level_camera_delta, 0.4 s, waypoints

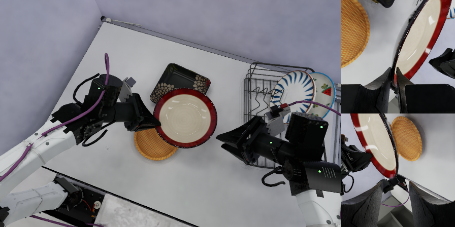R 151 557 115, -58 63 51, 46 78 -43, 40. L -49 597 181, 74 64 22, 60 -77 20, 8. Camera 774, 0 94 33, 100 0 0

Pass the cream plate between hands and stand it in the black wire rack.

R463545531500500498501 L500500500500500500492
